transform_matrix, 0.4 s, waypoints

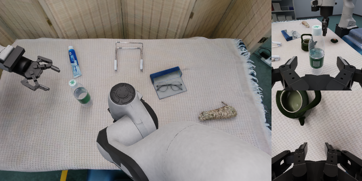R 375 51 106, 2 7 -100, -49 -87 -7, 39. L 515 358 198, -24 -89 -38, -96 26 0, 85. Camera 190 -19 858, 41 3 -91, 6 -100 0
right matrix: 0.869 -0.494 0.020 0.375 -0.494 -0.867 0.071 0.051 -0.018 -0.072 -0.997 0.106; gripper: 0.039
left matrix: -0.103 -0.964 -0.244 0.515 -0.369 0.265 -0.891 0.358 0.924 -0.002 -0.383 0.198; gripper: 0.085

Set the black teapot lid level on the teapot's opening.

right matrix: 0.647 -0.763 0.004 0.278 -0.763 -0.647 0.001 0.034 0.002 -0.003 -1.000 0.086
left matrix: -0.103 -0.964 -0.244 0.515 -0.370 0.264 -0.891 0.358 0.924 -0.001 -0.384 0.198
